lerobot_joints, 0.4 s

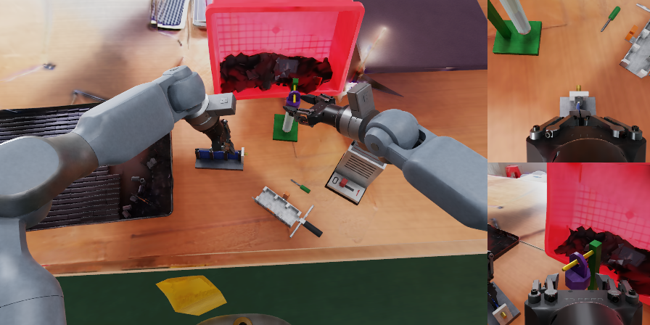R joints 17 32 -61 89 83 -18 -4, 671 -165 172, 66 52 -54, 59 -81 -5, 55. L joints -31 -73 85 -57 -46 21 57, 590 0 53, -3 -34 -94, -99 10 0, 2. Camera 155 0 901, 43 -3 -90, -5 -100 1
{"right_j1.pos": 16.6, "right_j2.pos": 32.4, "right_j3.pos": -61.5, "right_j4.pos": 89.1, "right_j5.pos": 82.6, "right_j6.pos": -18.1, "right_j7.pos": -4.0, "right_grip.pos": 54, "left_j1.pos": -31.3, "left_j2.pos": -73.2, "left_j3.pos": 84.9, "left_j4.pos": -57.3, "left_j5.pos": -46.2, "left_j6.pos": 21.0, "left_j7.pos": 57.4, "left_grip.pos": 2}

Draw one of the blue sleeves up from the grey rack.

{"right_j1.pos": 18.4, "right_j2.pos": 26.1, "right_j3.pos": -60.8, "right_j4.pos": 95.0, "right_j5.pos": 82.8, "right_j6.pos": -20.0, "right_j7.pos": -5.2, "right_grip.pos": 55, "left_j1.pos": -35.0, "left_j2.pos": -71.6, "left_j3.pos": 83.7, "left_j4.pos": -59.6, "left_j5.pos": -47.7, "left_j6.pos": 23.8, "left_j7.pos": 59.8, "left_grip.pos": 0}
